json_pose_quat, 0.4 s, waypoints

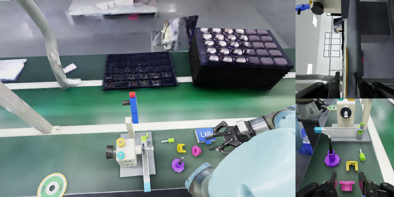R 280 -246 125, -3 74 -67, 100 4 0, 42. L 100 451 2, 96 -29 0, 0 -1 -100, 26. Camera 86 26 770, 56 -3 -83, -5 -100 0
{"right": {"position": [0.280, -0.246, 0.125], "rotation": [0.294, -0.633, -0.659, -0.280], "gripper": 0.042}, "left": {"position": [0.100, 0.451, 0.002], "rotation": [0.418, -0.423, 0.567, -0.570], "gripper": 0.026}}

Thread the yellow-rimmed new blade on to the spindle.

{"right": {"rotation": [0.293, -0.633, -0.660, -0.280], "gripper": 0.041}, "left": {"position": [0.111, 0.448, 0.002], "rotation": [0.419, -0.422, 0.568, -0.569], "gripper": 0.000}}
